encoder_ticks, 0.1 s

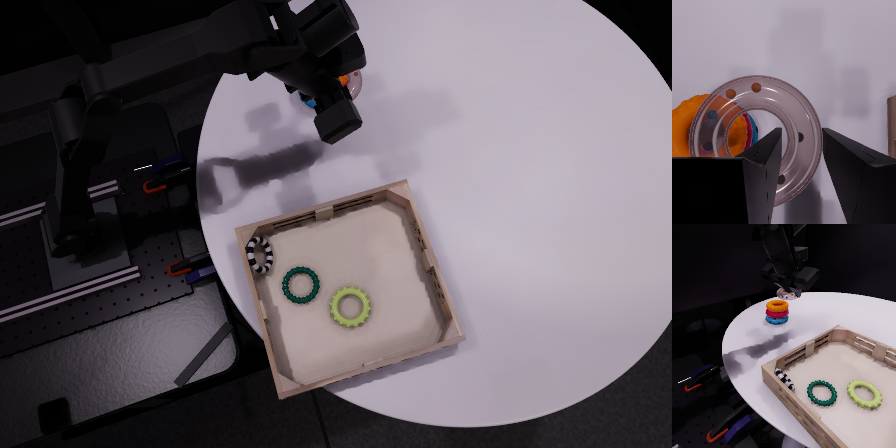R joints 2 118 121 -64 -1 0, 502 18 137, 49 3 -87, 4 -100 -1, 23. Camera 340 -409 899, 10 28 -95, 94 -33 0
2068,3386,3422,1325,2040,2049,23

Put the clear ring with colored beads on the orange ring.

2137,3432,3480,1301,2038,2052,0
